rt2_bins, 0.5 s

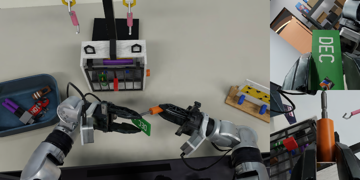R 265 -76 139, 37 90 22, 21 -31 93, 17. L 220 -10 182, -34 -92 20, -63 6 -78, 29. Camera 64 3 709, 41 -2 -91, -6 -100 0

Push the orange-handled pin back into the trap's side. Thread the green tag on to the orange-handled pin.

0 128 128 128 128 128 128 255 132 122 127 123 136 134 255
